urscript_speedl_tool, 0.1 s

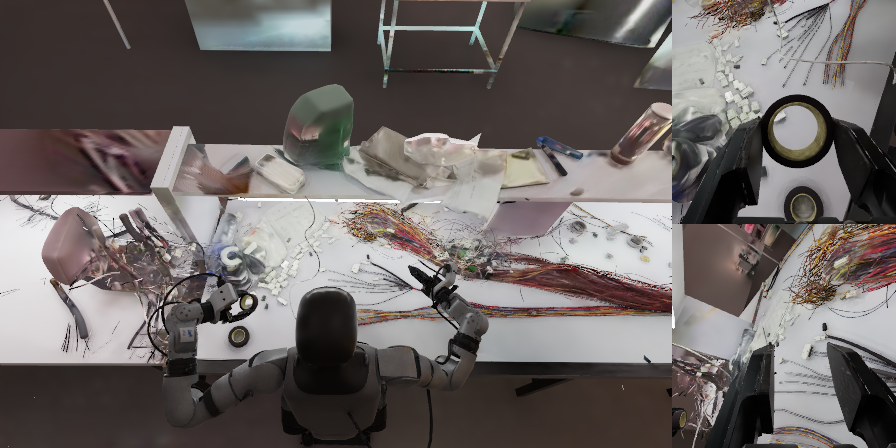R 241 937 473, -56 23 80, 54 83 15, 36. L -226 890 352, 72 54 44, 47 9 -88, 48. Camera 1085, 1 83 56, 100 -1 0

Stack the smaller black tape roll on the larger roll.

speedl(in_tool([0.075, 0.097, -0.028, -0.69, 0.17, -0.18]), a=5) # right
rq_move(144) # right
speedl(in_tool([-0.112, -0.003, -0.016, 0.11, -0.62, -0.30]), a=5) # left
rq_move(243) # left
